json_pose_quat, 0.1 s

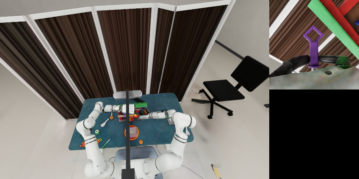R 451 -98 389, 99 14 -5, -14 72 -68, 15, tips 2 106 106, -9 119 135, -14 82 80, -29 82 69, -48 84 66. L 364 -29 454, -3 -48 -88, -30 -84 46, 42, tips -4 93 116, 13 128 139, 14 82 76, 29 81 63, 47 85 58. Camera -106 -20 1255, 69 -2 -73, -7 -100 -4
{"right": {"position": [0.451, -0.098, 0.389], "rotation": [0.655, -0.313, 0.655, -0.209], "gripper": 0.015, "thumb": [0.002, 0.106, 0.106], "index": [-0.009, 0.119, 0.135], "middle": [-0.014, 0.082, 0.080], "ring": [-0.029, 0.082, 0.069], "little": [-0.048, 0.084, 0.066]}, "left": {"position": [0.364, -0.029, 0.454], "rotation": [0.245, 0.958, -0.148, 0.023], "gripper": 0.042, "thumb": [-0.004, 0.093, 0.116], "index": [0.013, 0.128, 0.139], "middle": [0.014, 0.082, 0.076], "ring": [0.029, 0.081, 0.063], "little": [0.047, 0.085, 0.058]}}

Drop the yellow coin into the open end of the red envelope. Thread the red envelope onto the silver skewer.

{"right": {"rotation": [0.656, -0.313, 0.654, -0.209], "gripper": 0.000}, "left": {"position": [0.366, -0.031, 0.452], "rotation": [0.244, 0.958, -0.148, 0.022], "gripper": 0.000}}
